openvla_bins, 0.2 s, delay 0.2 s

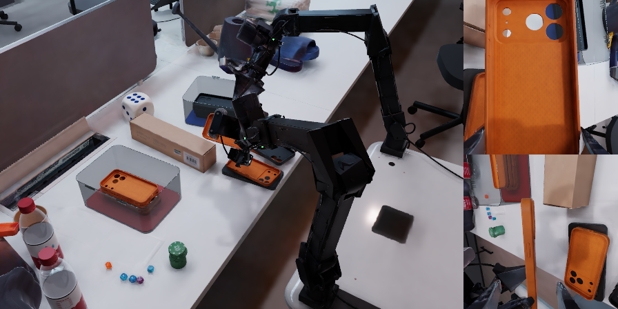R 23 -150 1201, -46 89 4, 38 16 91, 46. L 35 -49 1164, -13 -1 99, 35 -94 3, 74. Camera 853, 0 -77 -63

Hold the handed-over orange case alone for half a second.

120 138 127 124 123 127 97 128 128 128 128 128 128 179
